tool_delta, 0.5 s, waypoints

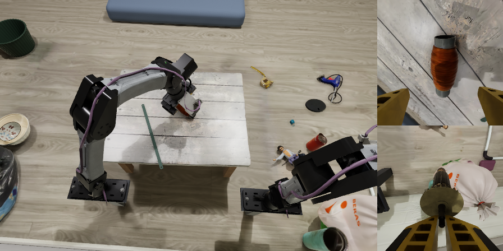R 547 676 166, 16 98 -9, 98 -17 -5, 7. L -23 751 489, 17 97 19, -63 26 -73, 82. Camera 1137, 1 89 45, 100 -1 0

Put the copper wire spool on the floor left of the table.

R374498571511488495493 L502498504500500503498
